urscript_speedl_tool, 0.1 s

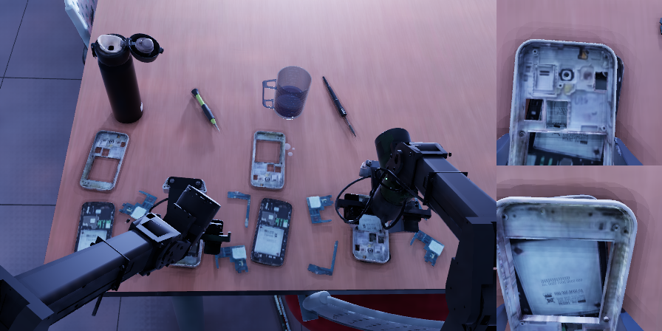R 296 848 379, 0 100 -1, 99 0 -12, 68. L -65 846 360, 3 87 50, 100 1 -7, 68. Camera 868, 5 86 51, 100 -6 0

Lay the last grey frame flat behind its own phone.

speedl(in_tool([-0.002, 0.000, -0.019, 0.01, 0.04, 0.00]), a=5) # right
rq_move(177) # right
speedl(in_tool([0.011, -0.005, -0.014, 0.00, 0.00, 0.00]), a=5) # left
rq_move(176) # left
